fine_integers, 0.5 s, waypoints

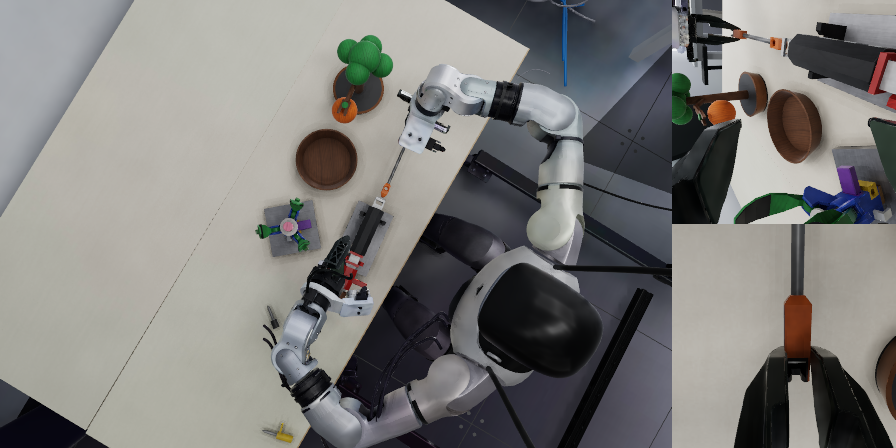R 290 -211 80, -2 22 -97, 99 15 1, 13. L 270 74 147, 5 -81 -58, -22 56 -80, 69. Camera 293 65 1083, 2 -3 -100, -83 -56 0
28952,-21069,7980,-19339,-22500,-2336,1263,26955,7375,14736,3429,-27161,14121,6920

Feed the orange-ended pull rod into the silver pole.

28973,-21181,7976,-19403,-22430,-2362,8,26967,7374,14750,3432,-27168,14137,7008
